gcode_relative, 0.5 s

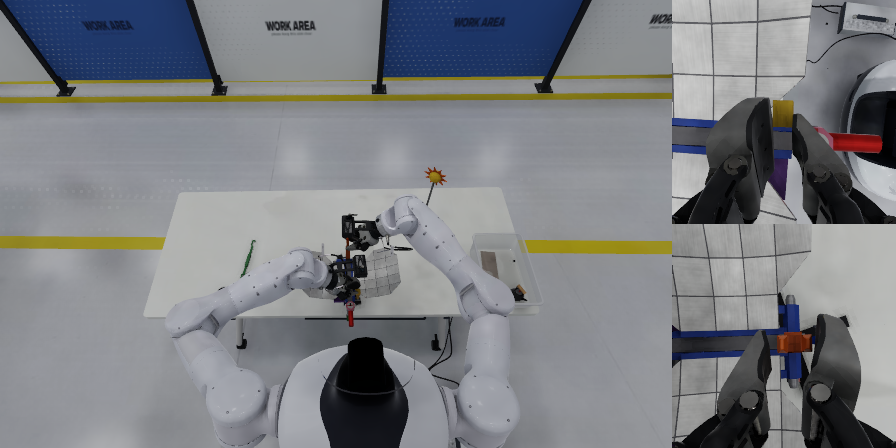R 518 22 285, -2 71 -71, 100 4 1, 28. L 378 1 226, 4 -65 -75, -99 -12 5, 11. Camera -94 26 1335, 55 3 -84, 2 -100 -3

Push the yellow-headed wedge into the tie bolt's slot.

T1 G91 G1 X0.6 Y5.5 Z-6.0 A-0.2 B-0.1 C-0.1 S29.0
T2 G91 G1 X0.0 Y0.0 Z0.0 A0.0 B0.0 C0.0 S0.0
